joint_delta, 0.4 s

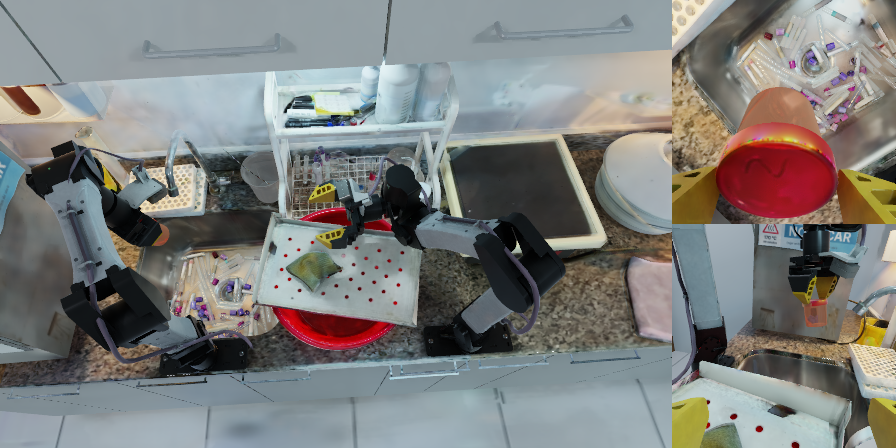R joints 34 88 41 47 -64 -7, 219 22 244, -14 99 1, 98 14 11, 80. L joints 27 83 87 -89 9 64, 234 400 221, 15 -9 -98, -61 -80 -2, 58. Camera -197 -5 967, 48 -1 -88, -6 -100 -2

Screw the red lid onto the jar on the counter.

R497503491501481503499 L565717560625365827483
